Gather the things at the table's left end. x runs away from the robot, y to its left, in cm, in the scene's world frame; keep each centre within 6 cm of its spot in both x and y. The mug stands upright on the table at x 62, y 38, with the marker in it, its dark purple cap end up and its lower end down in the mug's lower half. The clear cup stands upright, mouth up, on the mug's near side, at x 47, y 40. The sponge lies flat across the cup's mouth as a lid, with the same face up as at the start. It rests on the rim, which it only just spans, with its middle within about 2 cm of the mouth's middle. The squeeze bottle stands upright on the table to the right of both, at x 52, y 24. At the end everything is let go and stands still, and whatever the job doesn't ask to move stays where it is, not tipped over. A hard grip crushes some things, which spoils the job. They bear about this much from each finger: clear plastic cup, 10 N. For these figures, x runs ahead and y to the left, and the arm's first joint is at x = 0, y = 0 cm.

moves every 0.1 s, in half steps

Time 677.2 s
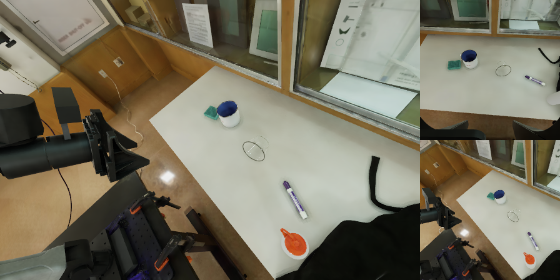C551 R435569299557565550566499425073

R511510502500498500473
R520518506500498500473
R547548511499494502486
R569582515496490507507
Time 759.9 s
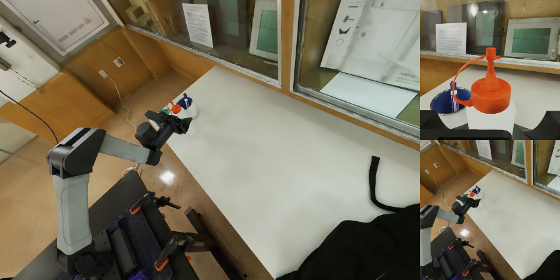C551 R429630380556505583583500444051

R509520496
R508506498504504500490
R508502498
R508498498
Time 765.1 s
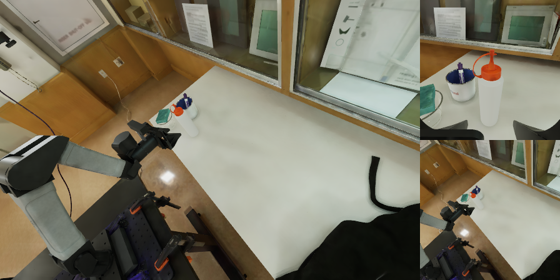C551 R416627360557520580582497442075

done
